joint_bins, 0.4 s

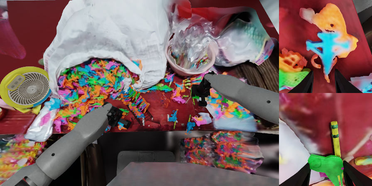R joints -41 -49 79 76 62 42 44, 518 -314 18, -1 0 -100, 10 100 0, 47. L joints -2 39 -38 -101 -59 9 74, 351 204 16, 0 0 -100, -88 47 0, 31. Torso joints -194. Base. Head 0 66. Camera 162 61 863, 40 0 -91, 0 -100 0

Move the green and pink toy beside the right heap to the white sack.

119 120 131 156 106 126 156 10 122 151 148 92 145 131 144 90 128 128 128 128 128 128
